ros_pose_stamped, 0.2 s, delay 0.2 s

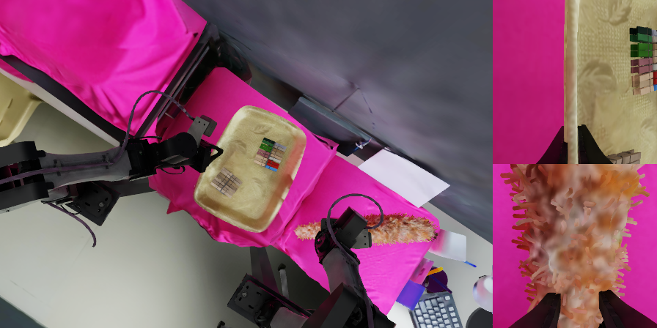R 266 -373 205, 17 -24 -96, -83 -56 -1, 21. L 282 38 313, 47 -53 -70, 2 -79 61, 5. Camera 264 -54 1208, 3 1 -100, 53 -85 1
right_pose: {position: {x: 0.2657, y: -0.3725, z: 0.2052}, orientation: {x: 0.874, y: -0.462, z: 0.133, w: 0.067}}
right_gripper: {position: 0.0208}
left_pose: {position: {x: 0.2817, y: 0.0379, z: 0.3129}, orientation: {x: 0.919, y: 0.086, z: 0.226, w: 0.311}}
left_gripper: {position: 0.0049}

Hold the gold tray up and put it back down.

right_pose: {position: {x: 0.2609, y: -0.3757, z: 0.2012}, orientation: {x: 0.873, y: -0.466, z: 0.124, w: 0.074}}
right_gripper: {position: 0.0000}
left_pose: {position: {x: 0.2882, y: 0.0485, z: 0.3054}, orientation: {x: 0.917, y: 0.109, z: 0.248, w: 0.294}}
left_gripper: {position: 0.0000}
